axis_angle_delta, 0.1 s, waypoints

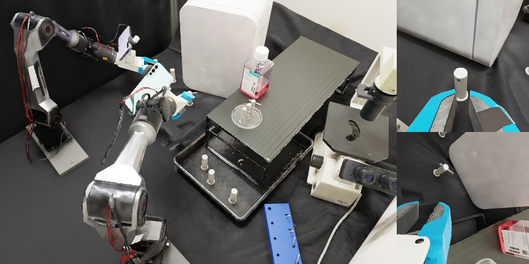R 345 -50 185, 68 36 -64, 73 -24 64, 28. L 480 237 63, 71 -51 -49, -59 -81 0, 13. Camera -108 -562 904, 44 44 -79, 71 -71 0

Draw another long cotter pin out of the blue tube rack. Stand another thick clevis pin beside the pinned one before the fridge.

right position: -1.6 -4.1 -0.5; rotation: -0.89 -0.16 0.42 8.6; gripper: 2.9
left rotation: 0.67 0.24 0.71 0.3; gripper: 1.4
